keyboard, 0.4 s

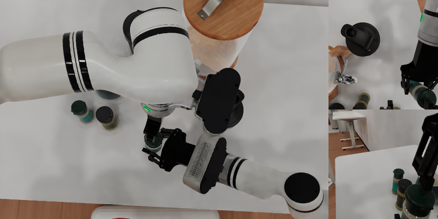R -3 718 100, -75 57 34, 41 -1 91, 37. L 5 628 136, -1 100 0, -33 0 -94, 59. Camera 865, 3 97 24, 100 -3 0

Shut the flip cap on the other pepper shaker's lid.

R> a8 f12 w12 e1 x37 L> a19 r32 s2 q1
